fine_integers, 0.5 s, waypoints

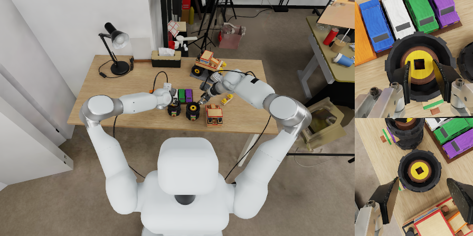R 608 -94 187, 23 45 -86, 89 -46 0, 61. L 648 64 103, 50 -17 -85, -29 -96 2, 26. Camera -171 20 1177, 55 2 -84, 2 -100 -1
60810,-9422,18699,-23888,-14460,-6506,6055,64756,6440,10337,28927,-4200,8235,2641

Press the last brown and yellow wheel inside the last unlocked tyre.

60801,-9422,18685,-23883,-14464,-6520,6106,64220,6849,8748,29111,-4198,7998,2621
